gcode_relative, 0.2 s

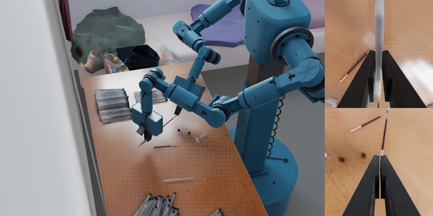R 418 30 63, 52 47 -71, 68 -73 1, 1. L 582 146 58, 0 1 -100, 57 -82 -1, 7. Camera 841 1482 1533, -17 -70 -69, -97 24 0

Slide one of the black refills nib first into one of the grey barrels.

T1 G91 G1 X4.1 Y4.2 Z0.5 A0.1 B0.0 C-0.2 S0.0
T2 G91 G1 X0.0 Y0.0 Z0.0 A0.0 B0.0 C0.0 S0.0
